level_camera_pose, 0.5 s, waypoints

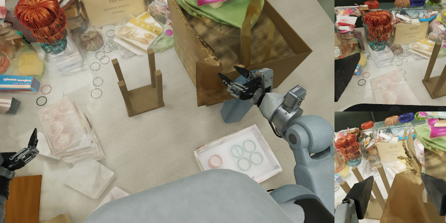R 192 662 408, -54 29 79, 84 17 51, 64. L -419 650 213, -5 26 96, 100 -1 5, 101. Camera 1186, 0 93 38, 100 0 0
R548665352446529579584517551064 L395663303495526596600499505101

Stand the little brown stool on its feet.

R500671359439557555578555530062
